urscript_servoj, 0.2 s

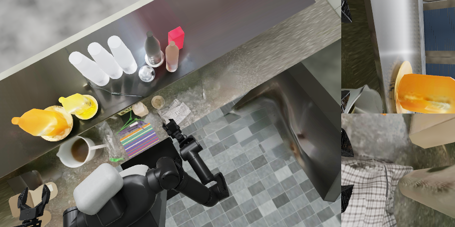R joints 62 -22 -24 -141 -28 34 5, 233 -344 21, 67 8 -74, 12 -99 0, 40. L joints 26 7 77 -143 24 49 -76, 274 447 315, 90 -35 -26, -36 -93 0, 92. Camera 146 -326 1254, 10 -6 -99, -50 -86 0
servoj([1.0814, -0.3914, -0.4105, -2.4536, -0.4931, 0.5952, 0.0934]) # right
rq_move(144) # right
servoj([0.4556, 0.1201, 1.3421, -2.4958, 0.4225, 0.8473, -1.3298]) # left
rq_move(0) # left

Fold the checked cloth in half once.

servoj([1.0861, -0.3913, -0.4194, -2.4608, -0.4990, 0.6007, 0.0935]) # right
rq_move(255) # right
